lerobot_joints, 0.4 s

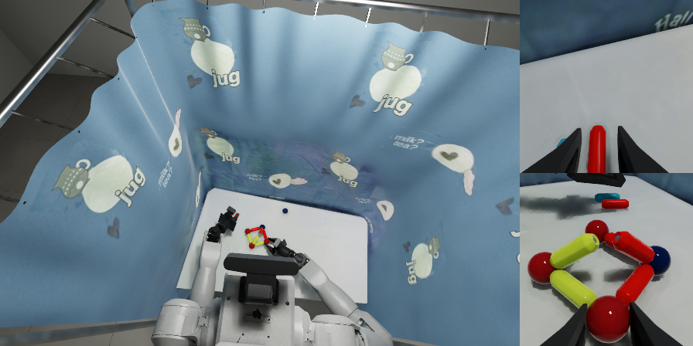R joints 8 -42 40 103 -20 1 16, 393 -34 27, 48 81 -34, 86 -50 1, 34. L joints -15 5 -1 -106 -12 30 31, 522 161 57, 75 -39 -54, -46 -89 0, 30. Camera 53 12 1400, 49 2 -87, 9 -100 2
{"right_j1.pos": 7.8, "right_j2.pos": -41.7, "right_j3.pos": 40.1, "right_j4.pos": 103.5, "right_j5.pos": -19.8, "right_j6.pos": 1.3, "right_j7.pos": 16.1, "right_grip.pos": 37, "left_j1.pos": -14.6, "left_j2.pos": 4.8, "left_j3.pos": -0.7, "left_j4.pos": -105.8, "left_j5.pos": -12.0, "left_j6.pos": 29.7, "left_j7.pos": 30.8, "left_grip.pos": 33}

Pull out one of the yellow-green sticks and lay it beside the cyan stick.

{"right_j1.pos": 12.5, "right_j2.pos": -38.6, "right_j3.pos": 39.7, "right_j4.pos": 106.4, "right_j5.pos": -17.8, "right_j6.pos": -0.7, "right_j7.pos": 6.8, "right_grip.pos": 30, "left_j1.pos": -19.5, "left_j2.pos": 7.1, "left_j3.pos": -2.3, "left_j4.pos": -112.1, "left_j5.pos": -12.0, "left_j6.pos": 29.1, "left_j7.pos": 34.6, "left_grip.pos": 43}
